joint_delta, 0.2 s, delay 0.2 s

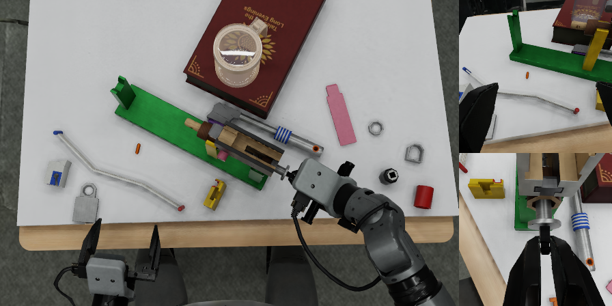R joints 3 -44 12 -29 10 40 40, 234 -123 114, 42 58 -70, 85 -51 9, 8. L joints 57 21 -11 -45 -5 -1 1, 162 144 156, 93 -15 -32, -16 -99 -1, 82. Camera 125 -11 952, 18 -1 -98, -4 -100 0

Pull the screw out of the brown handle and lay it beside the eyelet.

R525488483501504474506492
